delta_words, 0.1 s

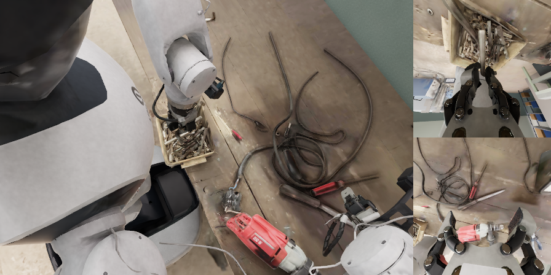R 334 555 30, 44 82 36, 65 -1 -76, 120. L -66 669 260, -11 99 -12, 65 -2 -76, 9. Camera 775, 0 94 33, 100 0 0

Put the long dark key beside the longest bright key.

L left 6 up 3 away 32 tipnear 1 cw 2 tipright 1 close 9
